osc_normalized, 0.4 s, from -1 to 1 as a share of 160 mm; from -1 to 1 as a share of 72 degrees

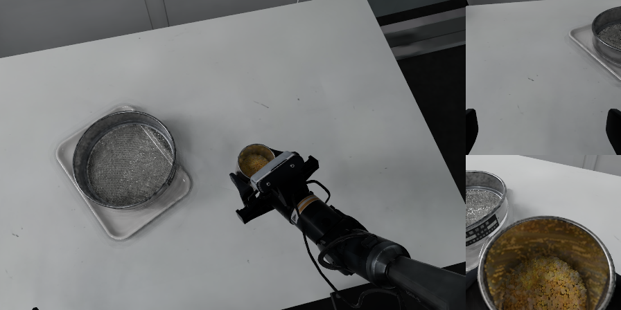R 339 -142 117, 82 37 -44, 40 -91 0, 74. L 172 300 129, 90 5 -42, 2 -100 -8, 100. Camera 114 -47 765, 37 -9 -93, -23 -97 0

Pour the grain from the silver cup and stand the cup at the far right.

[0.401, 0.440, 0.069, -0.081, -0.051, 0.104, 0.33, 0.000, 0.000, 0.000, 0.000, 0.000, 0.000, -1.00]
